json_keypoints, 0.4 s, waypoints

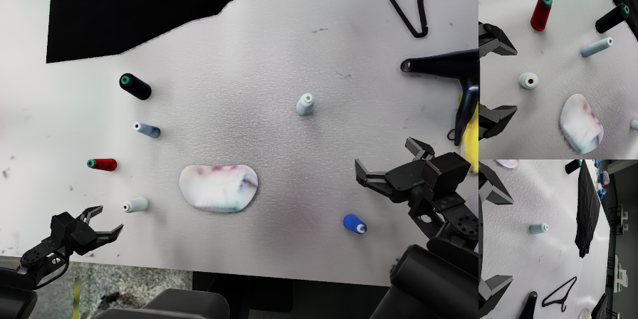R 361 -419 232, 75 33 -57, 40 -92 -1, 107. L 161 306 128, 40 -29 -87, -59 -81 0, 83. Camera 296 -200 792, 7 16 -98, 1 -99 -16
{"right": {"points": [271.1, -458.7, 300.2, 336.2, -360.9, 232.4, 386.6, -477.1, 231.5]}, "left": {"points": [113.6, 341.0, 232.9, 130.8, 264.6, 128.3, 191.4, 348.1, 128.2]}}

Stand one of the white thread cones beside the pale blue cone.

{"left": {"points": [138.5, 321.7, 180.3, 161.0, 252.3, 76.0, 211.0, 320.7, 75.7]}}
